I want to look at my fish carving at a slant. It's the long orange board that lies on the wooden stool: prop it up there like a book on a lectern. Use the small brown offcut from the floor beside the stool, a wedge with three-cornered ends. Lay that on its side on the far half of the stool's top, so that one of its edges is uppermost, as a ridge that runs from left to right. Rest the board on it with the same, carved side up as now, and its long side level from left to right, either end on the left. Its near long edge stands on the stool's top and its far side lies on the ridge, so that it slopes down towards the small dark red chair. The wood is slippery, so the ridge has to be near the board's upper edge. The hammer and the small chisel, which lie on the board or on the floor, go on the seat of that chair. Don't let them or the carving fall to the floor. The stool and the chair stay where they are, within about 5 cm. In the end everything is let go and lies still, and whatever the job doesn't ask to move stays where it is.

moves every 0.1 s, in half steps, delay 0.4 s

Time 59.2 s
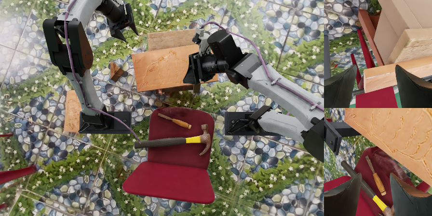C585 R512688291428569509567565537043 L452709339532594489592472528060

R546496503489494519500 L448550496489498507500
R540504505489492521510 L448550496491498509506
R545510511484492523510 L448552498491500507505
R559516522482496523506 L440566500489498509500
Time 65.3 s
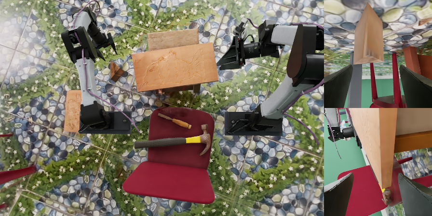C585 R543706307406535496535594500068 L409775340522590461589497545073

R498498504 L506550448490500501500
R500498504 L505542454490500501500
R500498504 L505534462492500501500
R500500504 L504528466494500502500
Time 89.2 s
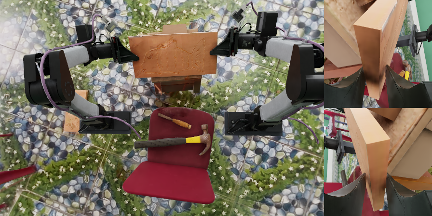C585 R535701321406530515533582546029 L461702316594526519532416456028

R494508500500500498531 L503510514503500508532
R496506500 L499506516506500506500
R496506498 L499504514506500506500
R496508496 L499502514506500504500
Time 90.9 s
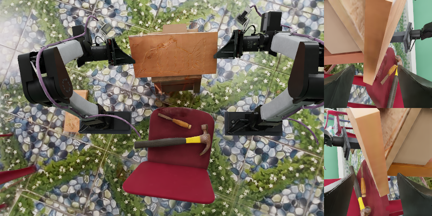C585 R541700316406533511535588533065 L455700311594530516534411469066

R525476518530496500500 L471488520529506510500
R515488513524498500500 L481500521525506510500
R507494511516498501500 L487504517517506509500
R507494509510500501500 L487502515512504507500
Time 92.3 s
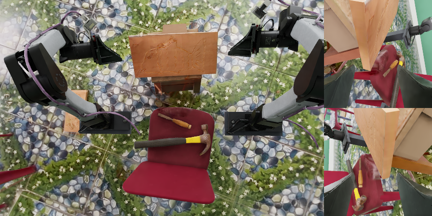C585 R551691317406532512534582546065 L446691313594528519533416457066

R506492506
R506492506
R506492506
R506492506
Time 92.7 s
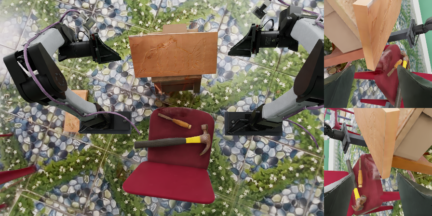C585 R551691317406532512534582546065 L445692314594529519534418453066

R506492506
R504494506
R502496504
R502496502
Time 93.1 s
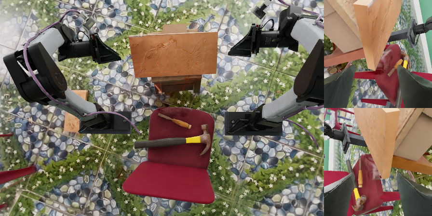C585 R551691317406532512534582546065 L445692314594529519534419453066

R502496502
R502496502
R502496502
R502496502
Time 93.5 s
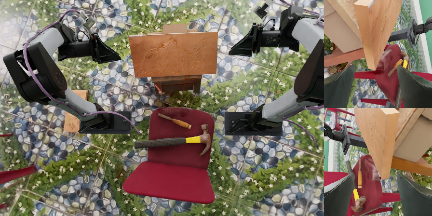C585 R551690318406531514533582547065 L444692314594529519535419453066

hold
hold
hold
hold
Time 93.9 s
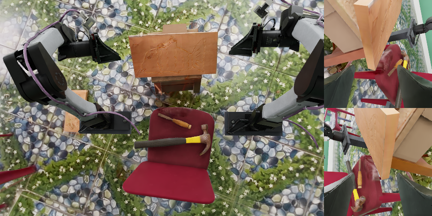C585 R551690318406530514533582547065 L444692314594529519534419453066

hold
hold
hold
hold
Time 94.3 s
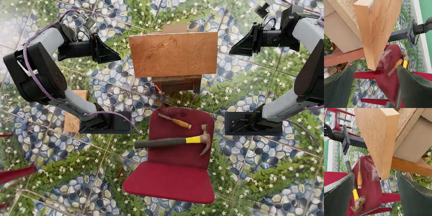C585 R551690318406530514533582547065 L444692314594529519534419453066

hold
hold
hold
hold
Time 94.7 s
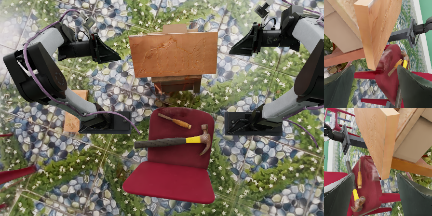C585 R551690318406530514533582547065 L444692314594529519534419453066

done
